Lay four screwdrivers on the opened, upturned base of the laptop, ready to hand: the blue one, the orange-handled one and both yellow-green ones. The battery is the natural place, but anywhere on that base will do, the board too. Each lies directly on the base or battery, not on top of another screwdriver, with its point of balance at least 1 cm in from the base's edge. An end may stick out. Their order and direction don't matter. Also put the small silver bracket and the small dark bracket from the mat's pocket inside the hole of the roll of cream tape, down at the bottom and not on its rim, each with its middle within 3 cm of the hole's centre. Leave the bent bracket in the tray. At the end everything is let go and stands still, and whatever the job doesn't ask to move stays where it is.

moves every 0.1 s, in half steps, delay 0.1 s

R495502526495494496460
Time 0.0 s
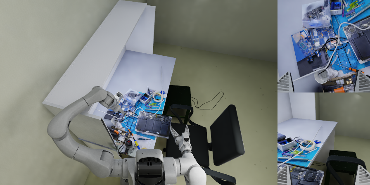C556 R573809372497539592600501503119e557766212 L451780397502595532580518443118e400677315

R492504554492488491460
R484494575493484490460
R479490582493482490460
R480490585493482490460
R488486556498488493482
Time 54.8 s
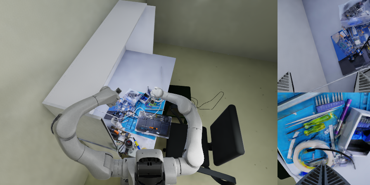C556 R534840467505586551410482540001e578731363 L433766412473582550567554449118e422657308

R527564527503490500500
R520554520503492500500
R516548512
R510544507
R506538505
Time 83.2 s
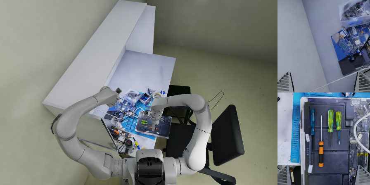C556 R526832386502600507524493597118e586705358 L433766412473582550567554449118e422657308

hold
hold
hold
hold
hold
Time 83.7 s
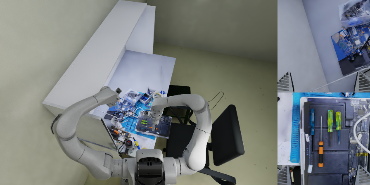C556 R526832386502600507524493597118e586705358 L433766412473582550567554449118e422657308

hold
hold
hold
hold
hold
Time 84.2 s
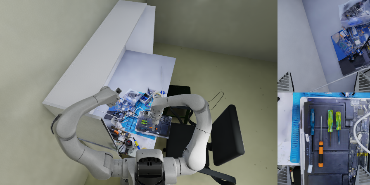C556 R526832386502600507524493597118e586705358 L433766412473582550567554449118e422657308

done
